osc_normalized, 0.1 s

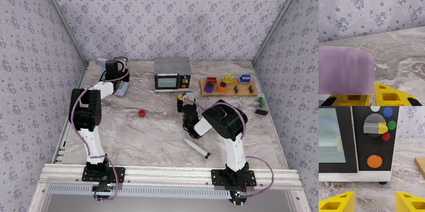R 408 -94 75, 99 5 -14, 5 -100 0, 39. L 559 249 125, 86 -19 -48, -21 -98 0, 3. Camera -167 13 906, 53 4 -85, 3 -100 -2

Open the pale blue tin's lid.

[0.000, 0.000, 0.000, 0.000, 0.000, 0.000, 0.15, 0.008, -0.001, 0.003, 0.008, 0.038, 0.000, 1.00]
